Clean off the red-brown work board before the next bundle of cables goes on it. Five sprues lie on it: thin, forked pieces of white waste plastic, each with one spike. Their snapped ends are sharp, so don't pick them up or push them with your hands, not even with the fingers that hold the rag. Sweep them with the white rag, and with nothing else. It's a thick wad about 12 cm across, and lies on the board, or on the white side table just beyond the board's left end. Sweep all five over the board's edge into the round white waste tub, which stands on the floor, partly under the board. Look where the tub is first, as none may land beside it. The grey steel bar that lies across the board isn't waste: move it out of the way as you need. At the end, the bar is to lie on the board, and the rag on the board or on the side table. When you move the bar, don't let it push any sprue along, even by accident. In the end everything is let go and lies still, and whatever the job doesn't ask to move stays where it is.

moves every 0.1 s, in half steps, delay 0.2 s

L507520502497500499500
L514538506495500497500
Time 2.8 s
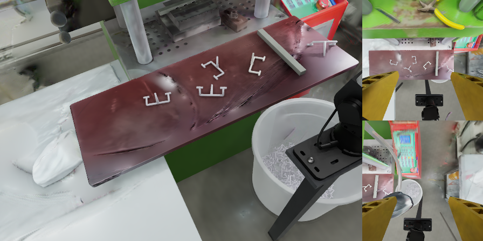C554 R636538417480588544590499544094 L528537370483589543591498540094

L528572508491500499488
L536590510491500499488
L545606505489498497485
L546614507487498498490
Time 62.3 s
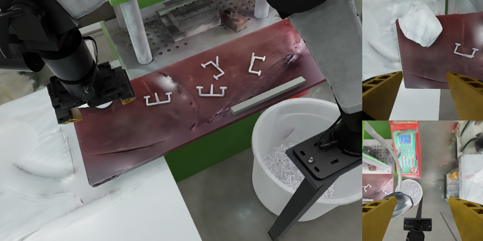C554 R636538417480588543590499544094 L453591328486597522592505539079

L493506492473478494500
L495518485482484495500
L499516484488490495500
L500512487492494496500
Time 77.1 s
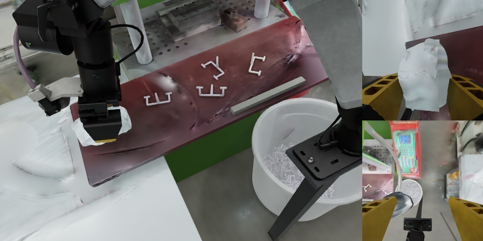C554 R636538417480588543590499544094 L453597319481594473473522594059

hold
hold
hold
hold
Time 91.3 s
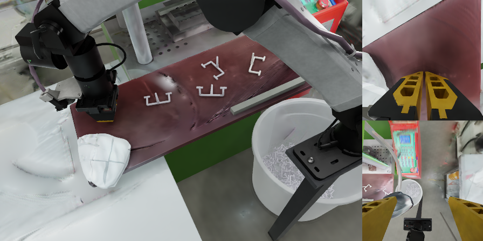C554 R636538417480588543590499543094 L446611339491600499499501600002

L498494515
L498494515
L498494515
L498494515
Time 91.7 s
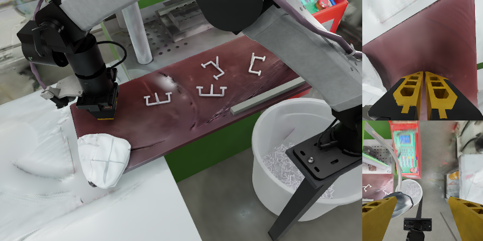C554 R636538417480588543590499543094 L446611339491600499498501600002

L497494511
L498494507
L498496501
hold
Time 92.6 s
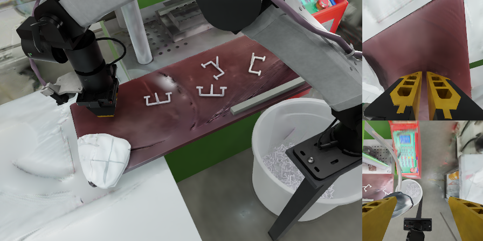C554 R636538417480588543590499543094 L447609341493600500498500600011

L491418478500516508520
L494424460499526511514
L502438439497540509516
L500438418496548514510
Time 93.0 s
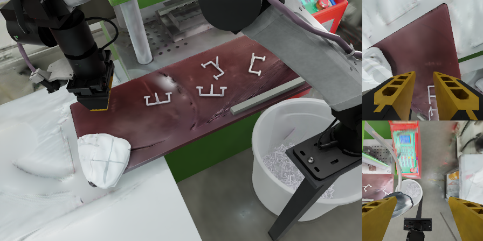C554 R636538417480588543590499543094 L447601340495600500503500600037

L507444408493554513515
L511456409493558511511
L511464413493562511515
L513466414491562511510
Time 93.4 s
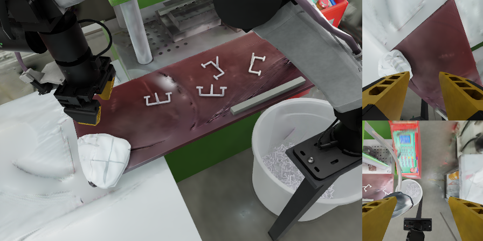C554 R636538417480588543590499543094 L448596329492600500524502597057

L512464423493558511511
L511464434493552511507
L507468456495536510500
L507472475498524507500
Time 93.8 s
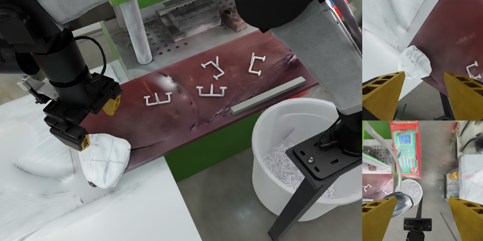C554 R636538417480588543590499543094 L450595317491600500549505587073

L504474486498514507500
L505474488500508508500
L505474488500504508500
L505474488500502506500
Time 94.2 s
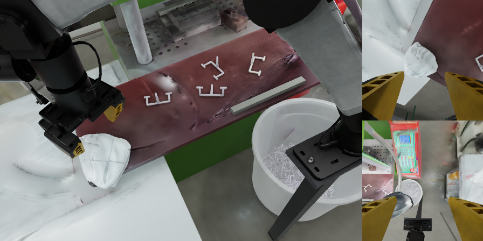C554 R636538417480588543590499543094 L451595316490600500556506583073

L501474489500502506500
L500484494
L501496497
L502504499
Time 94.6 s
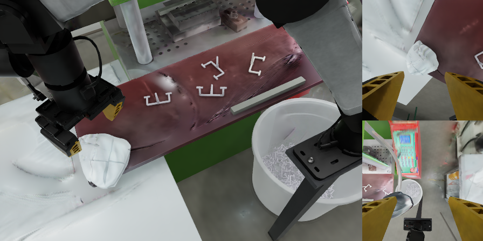C554 R636538417480588543590499543094 L451591314487599500557508582073

L502504499
hold
hold
hold
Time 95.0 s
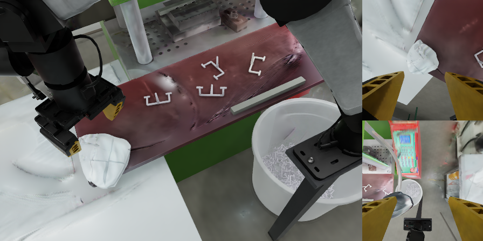C554 R636538417480588543590499543094 L451591314487599500557507582073

L499506498502488499500
L501510496504478499500
L503514495504468499496
L505516494506460498500
L505516494506456498494
L503514495506452498500
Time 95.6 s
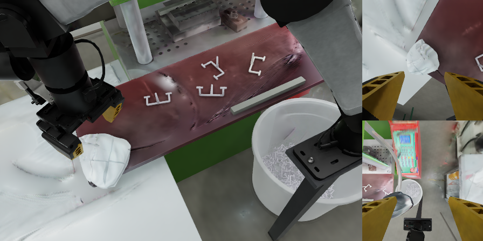C554 R636538417480588543590499543094 L451593314487599500551507586071

L502514493506452498500
L502516493506452498500
L504518492507452496495
L505520494507454496495
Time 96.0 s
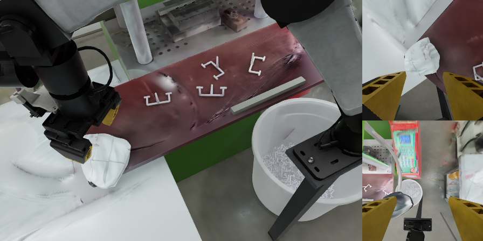C554 R636538417480588543590499543094 L451595312488599500529504596066

L503532497505464496500
L504544499503474497500
L506548498501482496500
L506550498500488494500
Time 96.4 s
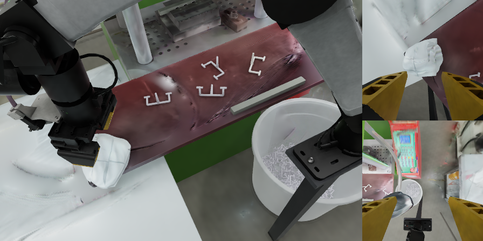C554 R636538417480588543590499543094 L451597312487599500514501599061

L506550498500492494500
L506554498500494494500
L508548500500494492500
L510540499499494490500
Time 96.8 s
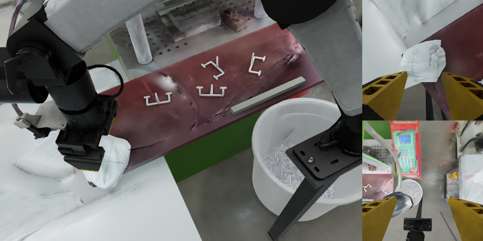C554 R636538417480588543590499543094 L450602311485599500510501600061

L508534500500496492500
L508534500500496492500
L508534500499496490500
L506532498500496492500
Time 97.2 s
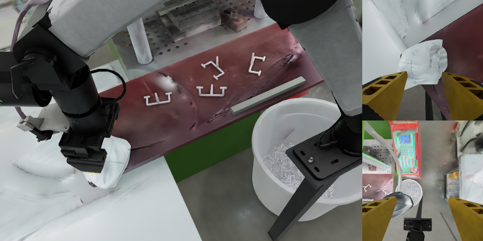C554 R636538417480588543590499543094 L451603311485599500509501600061

L506530498500496492500
L504520499500498494500
L502512499
L500508500
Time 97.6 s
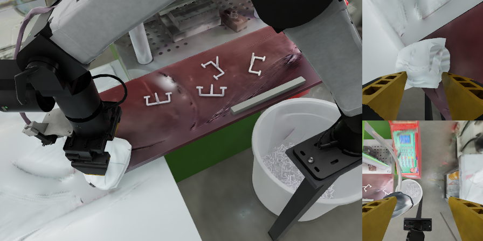C554 R636538417480588543590499543094 L451606311488599500508501600061

L500506500
L500504500
hold
hold
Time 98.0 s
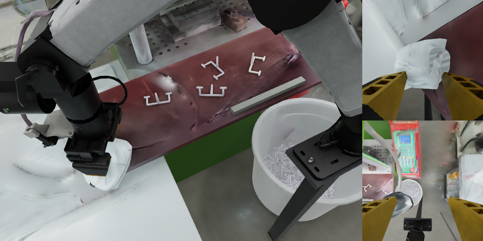C554 R636538417480588543590499543094 L451606311489599500507501600061

hold
hold
hold
hold
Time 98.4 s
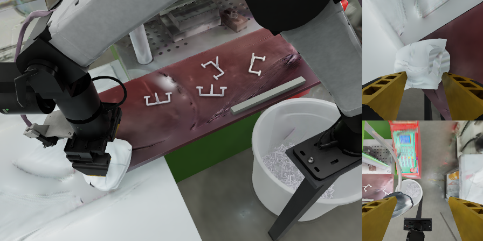C554 R636538417480588543590499543094 L451606311489599500507500600061

L503508497
L507516496
L507516496
L508516498
L510514497
L510514497
L510514497
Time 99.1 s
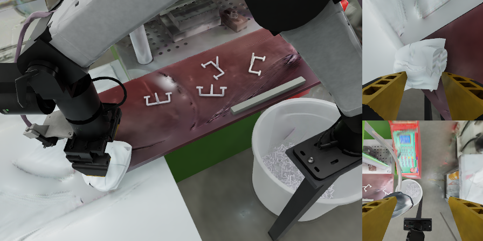C554 R636538417480588543590499543094 L451607311488599500507501600061

L510514497
L510512497
L510512497
L511512496499500498460
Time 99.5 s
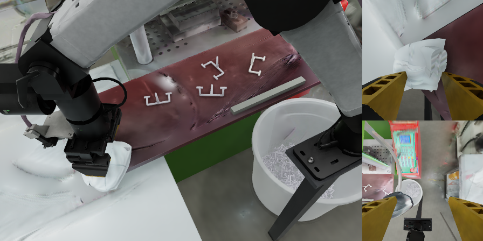C554 R636538417480588543590499543094 L451607311488599500507501600061

L510512497499500498460
L512510498499500496460
L512508498499500496460
L512508498499500496460
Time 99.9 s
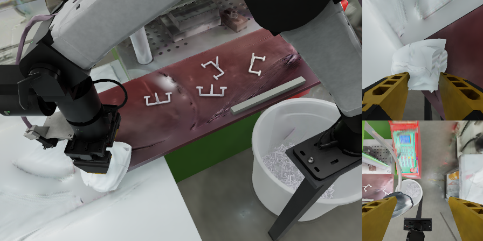C554 R636538417480588543590499543094 L450607311487599500507501600046

L512508498
L512508498
L512508498
L512508498
L512508498
L512508498
L512508498
L512508498
L512508498
L511490501
L512472505
L507450508
L500432513
L486418521499496509490
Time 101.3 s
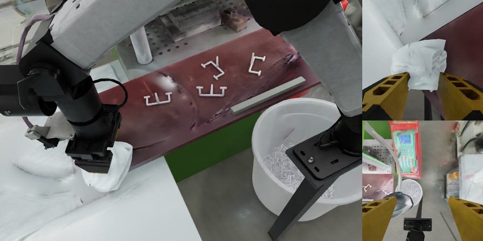C554 R636538417480588543590499543094 L452607311490600501507500600046

L472406532498490515490
L468416545499480517490
L466428559497472518490
L469440562497464516490
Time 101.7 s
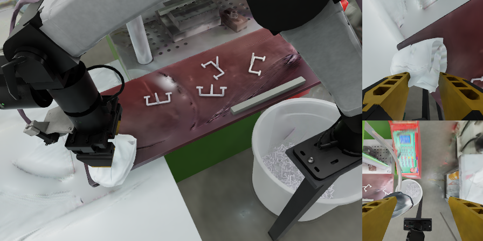C554 R636538417480588543590499543094 L454602313495600501503500600045

L472450559497460516490
L474458552496460514490
L478460544496464514490
L478460532498474513490
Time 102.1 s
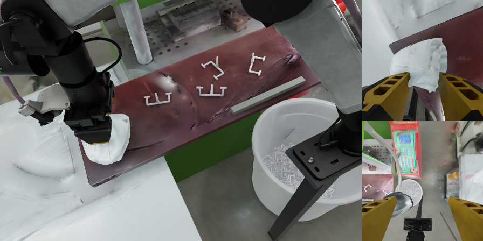C554 R636538417480588543590499543094 L451598321493600499487500599045

L481460519498484513490
L482460510498492513490
L484460509497498511490
L484460509497500511490
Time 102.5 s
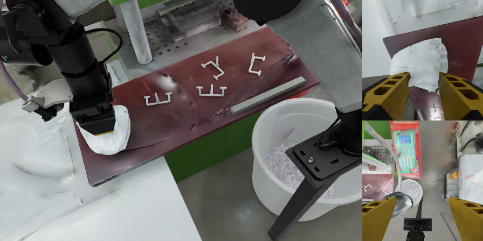C554 R636538417480588543590499543094 L450598325493600497475501597044

L484460509497500511460
L486466509497502511460
L492474507498502507460
L497478503
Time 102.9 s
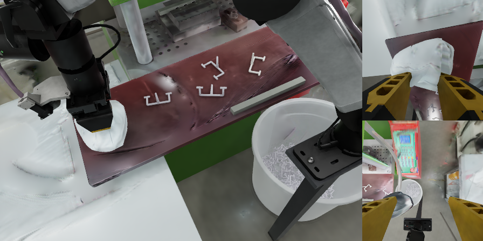C554 R636538417480588543590499543094 L449596326490599496473501596040

L496480501
L498484501
L498486501
L498486501
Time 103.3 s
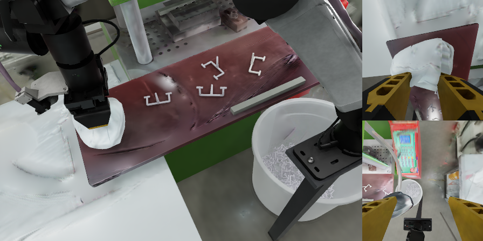C554 R636538417480588543590499543094 L449595326490599496474502597040

L498488501
L498488501
L500490500
L500494500
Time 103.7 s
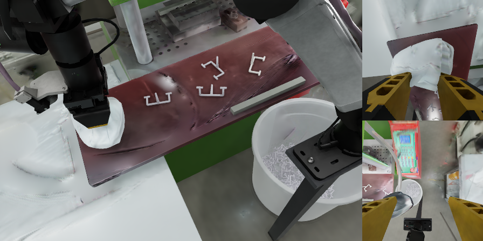C554 R636538417480588543590499543094 L449594326489599496474501597040

hold
hold
L502504499
hold
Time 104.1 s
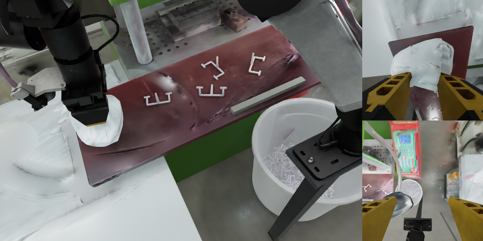C554 R636538417480588543590499543094 L448593326488599496474501597040

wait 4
L500508506509500501490
L500510513518502505490
L502514520526502504490
L505516524531504505490
L505518522535504504490
L506520519537504503490
L507524515534504502490
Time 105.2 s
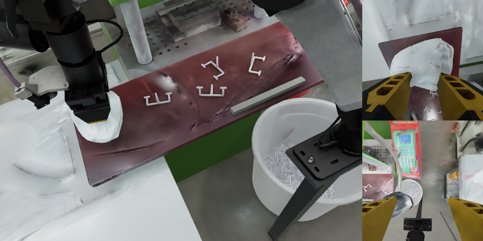C554 R636538417480588543590499543094 L448594329483598506475490596040

L508528512532504503490
L511534503523504501490
L515538493514504498490
L517538486510504497490
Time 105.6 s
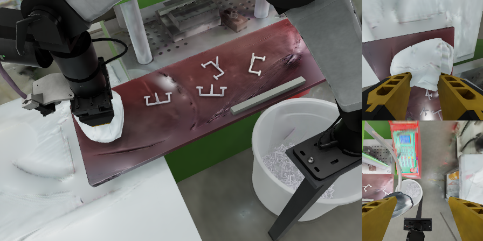C554 R636538417480588543590499543094 L447597331480596520476475594040

L514538483508504500490
L510528486506502498490
L510516491
L505510496
